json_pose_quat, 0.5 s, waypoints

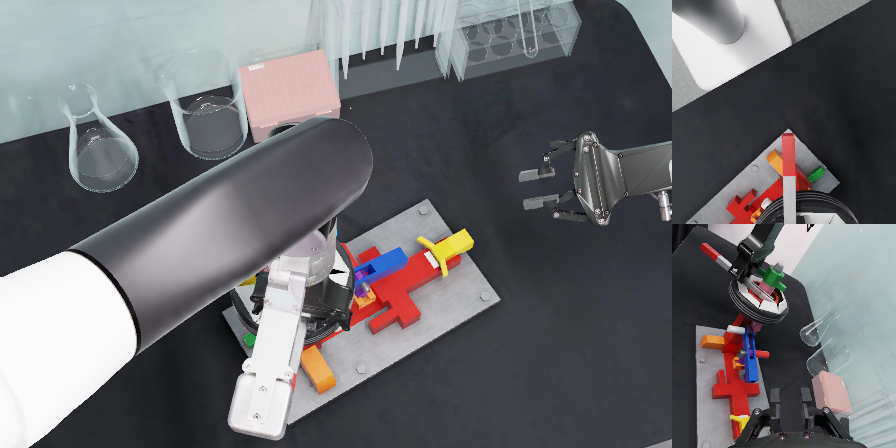R 483 -203 247, 19 93 -32, 85 1 53, 19. L 417 44 211, -2 3 -100, 40 92 2, 11. Camera 93 86 1089, 42 -10 -90, -23 -97 0
{"right": {"position": [0.483, -0.203, 0.247], "rotation": [0.220, -0.453, -0.675, -0.539], "gripper": 0.019}, "left": {"position": [0.417, 0.044, 0.211], "rotation": [0.013, -0.204, -0.979, -0.011], "gripper": 0.011}}

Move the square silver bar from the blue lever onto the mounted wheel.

{"left": {"position": [0.419, 0.061, 0.210], "rotation": [0.013, -0.385, -0.923, -0.006], "gripper": 0.000}}
